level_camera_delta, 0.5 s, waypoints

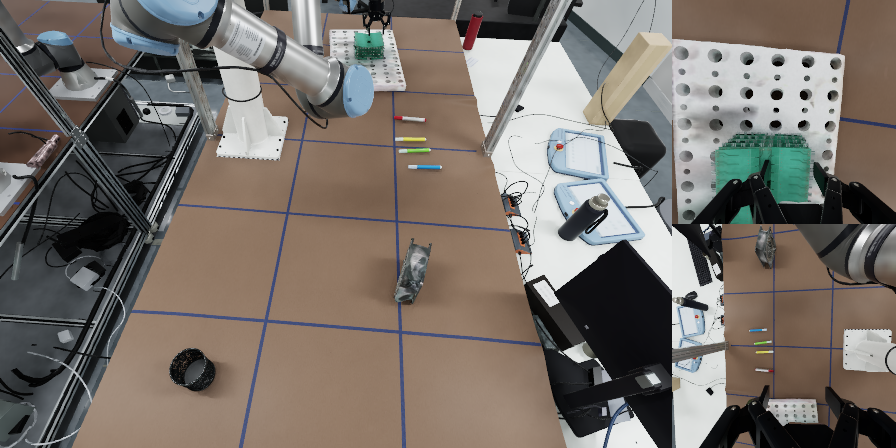R 91 472 1107, 12 99 4, -99 12 8, 87. L 221 891 1842, 8 99 -10, 100 -7 4, 71. Camera 1004, 1 82 58, 100 -1 0

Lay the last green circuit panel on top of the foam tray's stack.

R500500500500499500501 L498394474501501500517
